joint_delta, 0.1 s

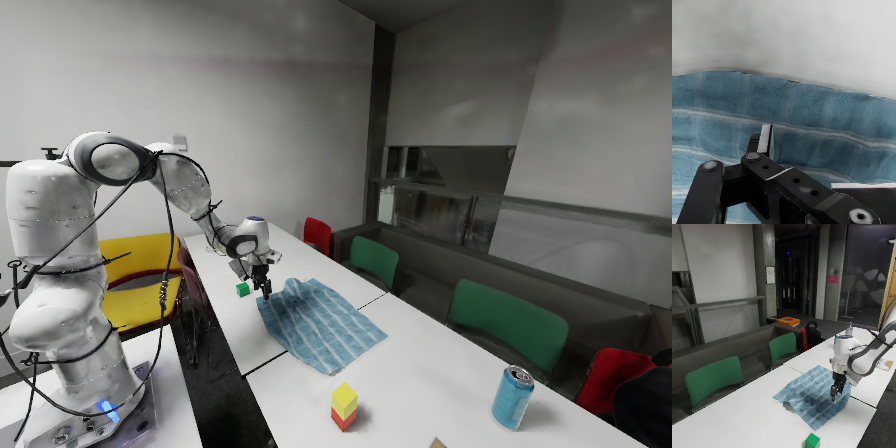R joints -5 8 15 -142 0 150 10, 468 87 124, -1 3 -100, -1 100 3, 88. Camera 158 -706 708, 64 70 -31, 74 -67 3

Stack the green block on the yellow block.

R541510511515461493595500
